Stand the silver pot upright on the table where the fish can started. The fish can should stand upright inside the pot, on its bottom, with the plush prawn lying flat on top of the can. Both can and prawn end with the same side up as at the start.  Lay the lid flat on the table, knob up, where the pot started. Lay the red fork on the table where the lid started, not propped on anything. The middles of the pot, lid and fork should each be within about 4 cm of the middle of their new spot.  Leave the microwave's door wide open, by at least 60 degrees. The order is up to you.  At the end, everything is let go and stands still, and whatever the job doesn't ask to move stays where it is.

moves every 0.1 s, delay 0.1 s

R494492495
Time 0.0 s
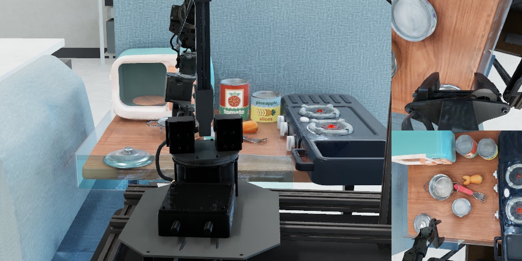C517 R495577518489599504514505401051

R490487490
R473482477
R459480466
R453482453500494499500
R452483447500492499500
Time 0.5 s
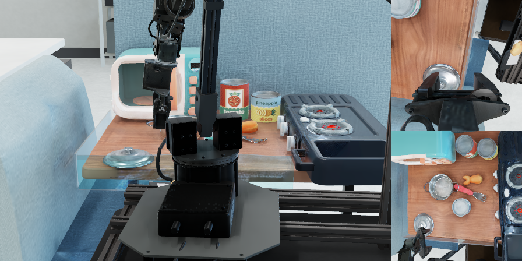C517 R484569509488599504507505400051

R457486440500491499500
R461488435500491498500
R467491431500491498500
R470492428500491498500
R476494432500491498500
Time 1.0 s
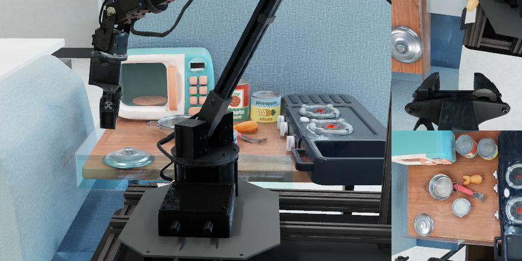C517 R467562485487599502506503400051

R480494437501491498500
R486496450501491498500
R491499465501491498500
R497501482501493498500
R500503495502497498500
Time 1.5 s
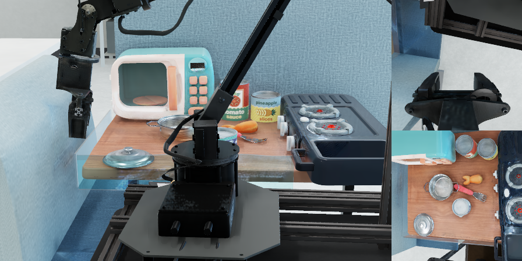C517 R460559464486599500512502401051

R501503501502499498500
R500503502502499498500
R500503502502500497500
R500503502502499497500
R500502502
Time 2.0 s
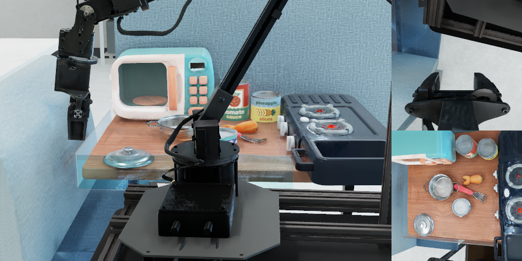C517 R460559463487599501514502401051

hold
hold
hold
hold
hold
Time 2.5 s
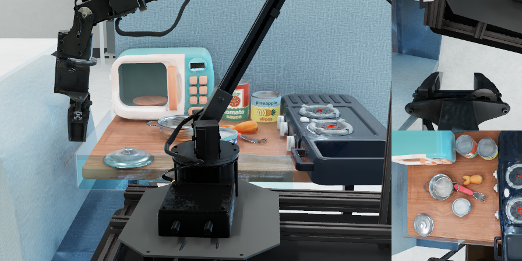C517 R460560463488599501514503401051

hold
R502500506499507500490
R505501512499514500490
R510501525498528499494
R513502536497538499500
R518504543497547498500
R520504544496552498500
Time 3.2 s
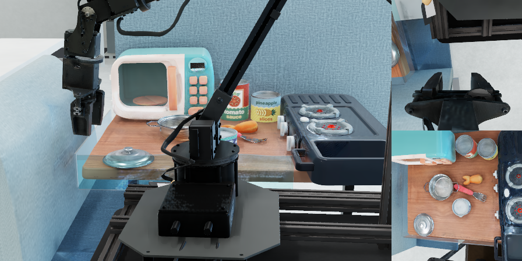C517 R463561474492600504478502403042

R521504543496553499500
R521504542496554499500
R522504539496553498500
R522504538495553498500
R525506539496552499500
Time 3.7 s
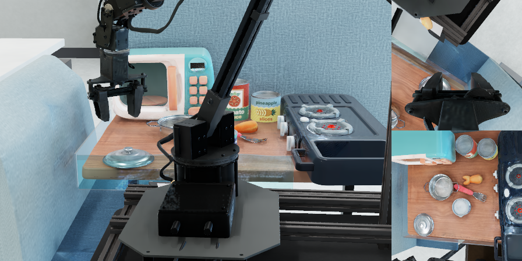C517 R473562492498600504411499454042

R527507540497552500500
R532508541498553501500
R536509542499553501500
R539510539501553501500
R541510535501553501500
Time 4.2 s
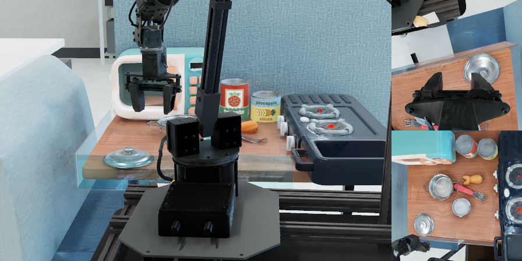C517 R486565510501600500407501538042

R541510529500552502500
R541511526500551502500
R535511521501546501500
R530510518501543501500
R522509514501536501500
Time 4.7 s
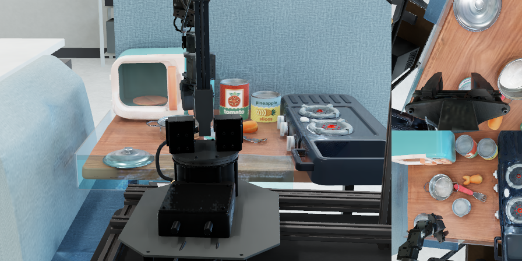C517 R503569522500600500467500594042

R518508511501532501500
R516511511501521501500
R518514512502510501500
R513515509501506501500
R507514504501504501500
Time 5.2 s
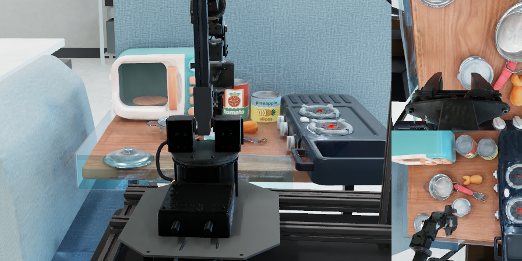C517 R511574527501600500503500600042

R502508503
R500503501
hold
hold
hold
R500508501
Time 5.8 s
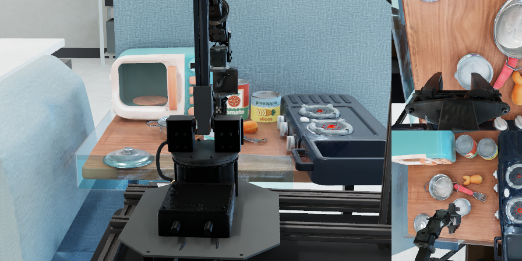C517 R512576528501600501505499600042

R501515501
R501518499
R500519498499500502500
R500515498
R500511498
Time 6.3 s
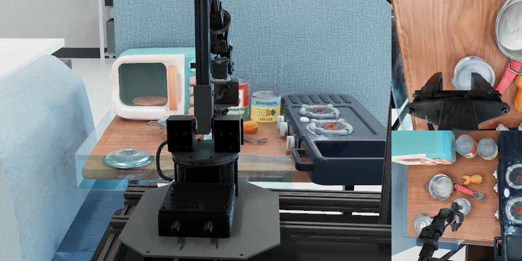C517 R512583529499600502505498600042

R500506499500501500460
R500503499500501500460
R500501498499501501472
R500501498499500500491
R499502498499500500491
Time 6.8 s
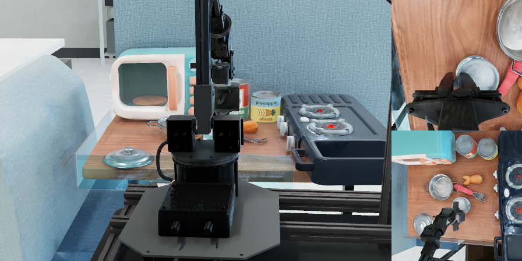C517 R513584530499600503505497600009

R500501498499500500491
R500501498
R499501498
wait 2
R500491499
R500481499
R495468505
R491459513
R478464529505500500492
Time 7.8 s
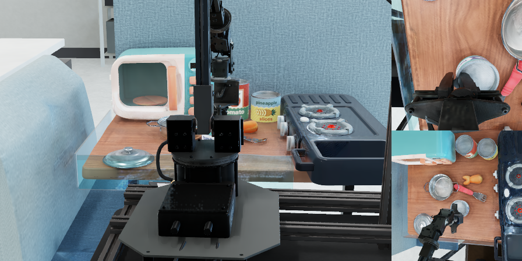C517 R512579528498600497506504600009

R467475537504499500492
R463489536502497500492
R463499533501497500492
R469505525
R474506521
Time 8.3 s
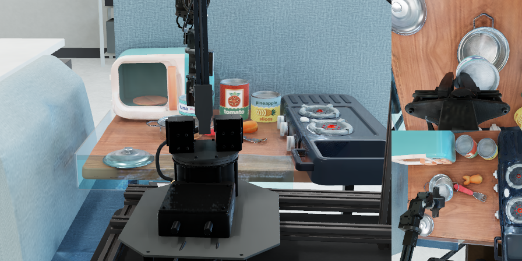C517 R499571544497600502508498600009

R484506513
R490507508
R495502504
R497498503
R498496503
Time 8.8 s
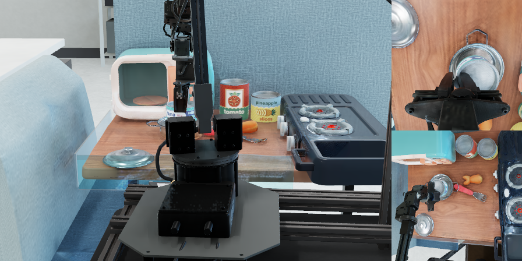C517 R494575547497600499506501600009

R498495504
R498495504
R498497503
R499498501
hold
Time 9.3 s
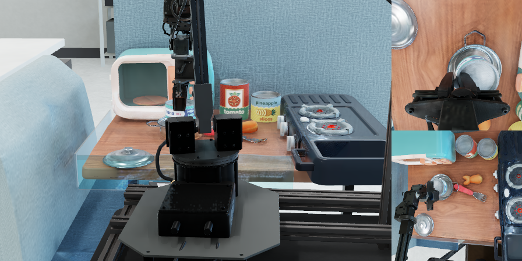C517 R493574548497600500506500600009

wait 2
R501507501
R502514502
R501520501
R501523499
R501519497
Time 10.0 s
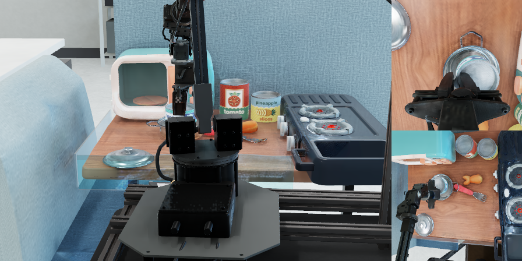C517 R493578549497600503507497600009

R501516497
R500509498499499499520
R500505498499499499520
R500503498500500500515
R500503498
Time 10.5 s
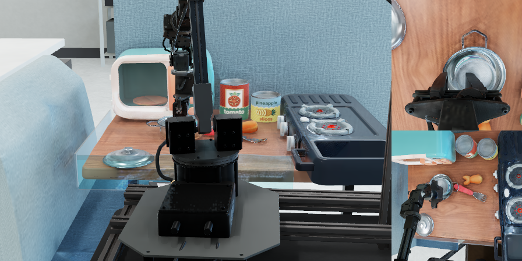C517 R494582549498600502506498600026

R501502498
hold
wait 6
R499487500
R500474499
R499474494500500500524
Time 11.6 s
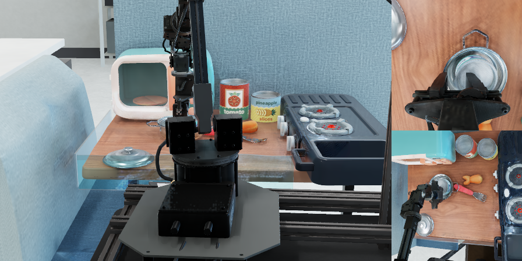C517 R494582548498600501506500600027

R498476490501500500524
R499491492501500500514
R499505494
R499506497
hold
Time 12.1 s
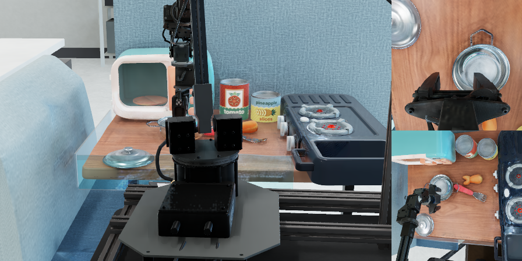C517 R494577545498600500507500600050

hold
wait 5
R500510500
R500519500
R500520499
R500519498
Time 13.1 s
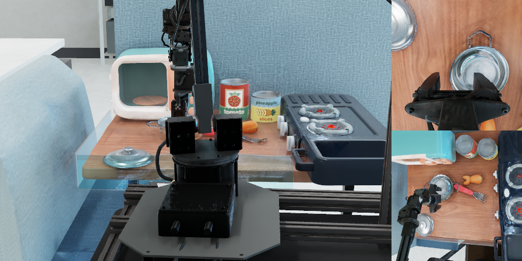C517 R493580546498600503506497600050

R500511498498500500460
R500505497498500500460
R500502499499500500462
R501502499499500500482
R501502499499500500487
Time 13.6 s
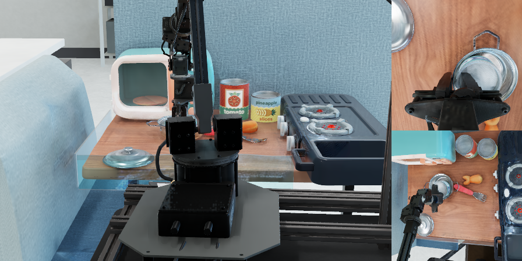C517 R493584546498600502506498600013

R500502499499500500487
R500501499499500500487
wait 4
R500490500
R500479500
R510474487
R520475476
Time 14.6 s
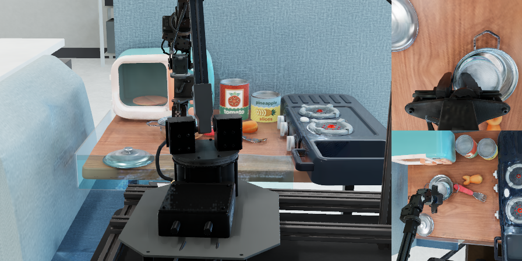C517 R493582544498600499506502600013

R529479469503501500490
R534486466503502500490
R533493469503502500490
R529494475505502500490
R524498480504502500490
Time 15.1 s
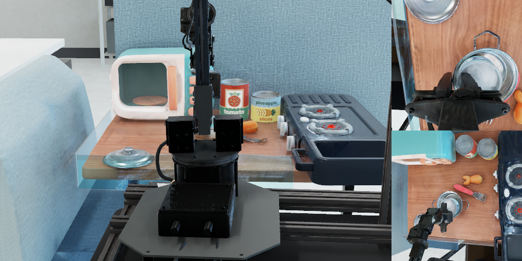C517 R505578527498600496504504600013

R520500483503502500490
R514507490503502500490
R509512496503502500490
R505512499
R502510500
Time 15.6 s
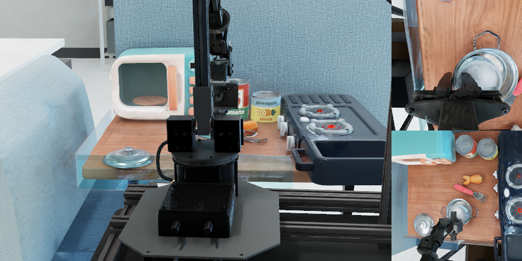C517 R512582521499600500505500600013

R501505501501501500518
R501500501501501500518
R501499500501501500515
R501498501
hold
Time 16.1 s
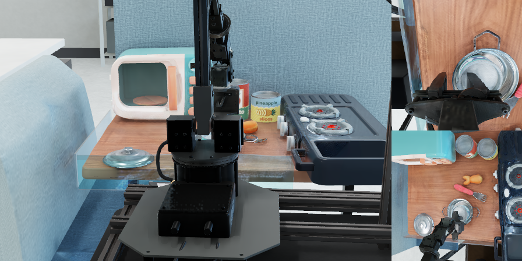C517 R512584521499600500505500600029

R501498502
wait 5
R500489500
R500477500
R496468507501496499514
R493463518504493497514
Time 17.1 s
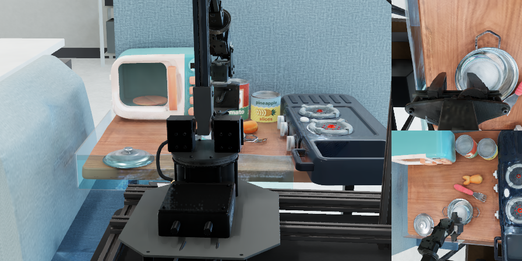C517 R512580521499600499505501600033

R489471525508480492508
R486480527511468488500
R480485532512462487500
R477487538513461486500
R475488540513462486500
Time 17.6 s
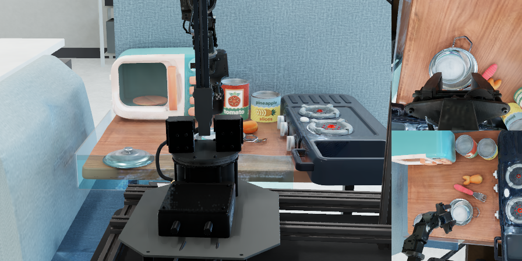C517 R508569533511598517465488593043

R474489538513462486500
R474491537512462486500
R475491537511463486500
R476492537511465486500
R477493536511466487500
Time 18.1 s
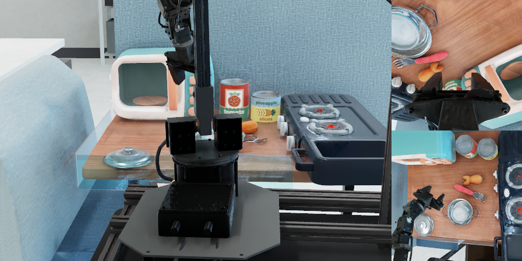C517 R499562553513586549414486548043

R481496531509470488500
R486499527508475490500
R490503526504484494500
R493505528502494499500
R496507522
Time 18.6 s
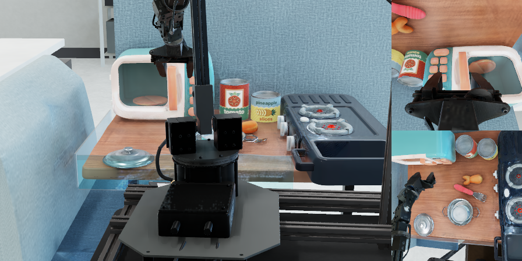C517 R493560568503577564400498507043

R498509516
R498505508
R499502503
hold
hold
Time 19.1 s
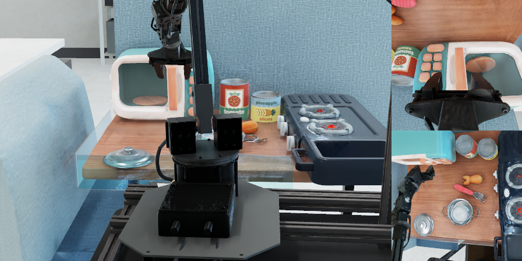C517 R492562573502577564400498505043

hold
hold
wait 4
R498505504
R495511508
R494515510
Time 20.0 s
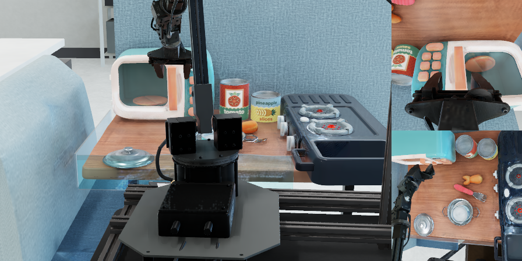C517 R491563574502576565400498505043

R494516510
R495512508
R496510505
R496504503500499499495
R496501502500499499495
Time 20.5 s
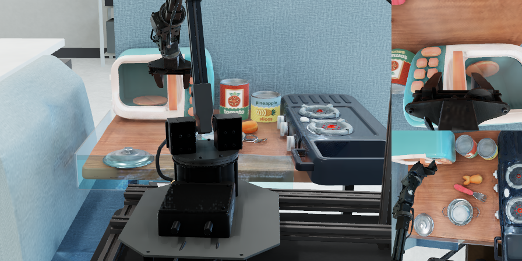C517 R491568578503577564400498506042

R497500501500499499495
R499500501500500499495
R499500500500500499495
R499498501501500500495
R499499500501500500495
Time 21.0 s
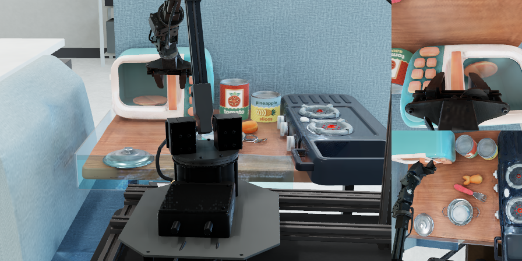C517 R490569578503577564400499506034

R500500500500500500495
R499500500500500500495
R500500500500500500495
R500500500500500500495
R500500500500500500495
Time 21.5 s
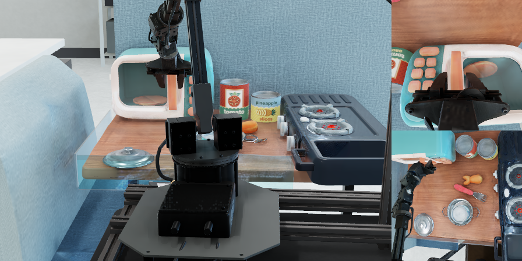C517 R490568578503577564400499506026

R500500500500500500495
R500500500500500500495
R500500500500500500495
R500500500500500500495
R500500500500500500495
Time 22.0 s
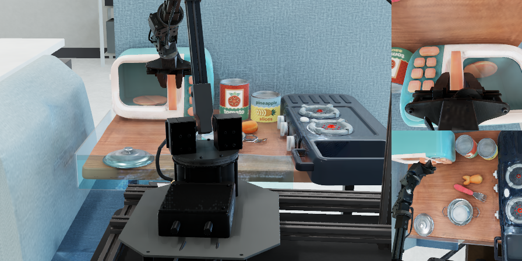C517 R490568578503577564400499506020

R500500500500500500495
R500500499500500500508
hold
hold
hold
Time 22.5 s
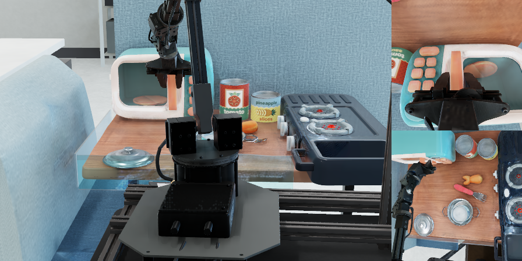C517 R490568578503577564400499506020

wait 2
R499500494500503500500
R499501488500507500500
R494501479499512500500
R491502473499516500500
R487502470499519501500
R482502469499519501500
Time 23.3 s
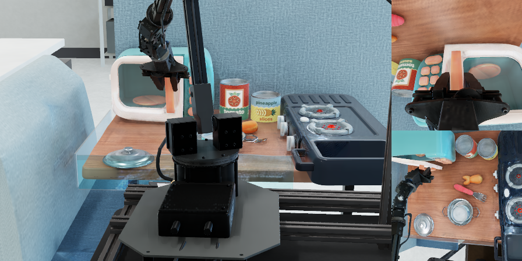C517 R488568571516576563403499525020

R479502470499519501500
R476502472499519500500
R473502474499519500500
R470502476499518500500
R468501480499518501500
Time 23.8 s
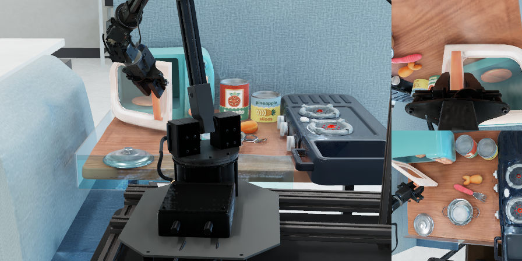C517 R481568558538576552420499560020

R465501481500518501500
R462502484500518501500
R461502486500517501500
R462502490500515501500
R464502492500513501500
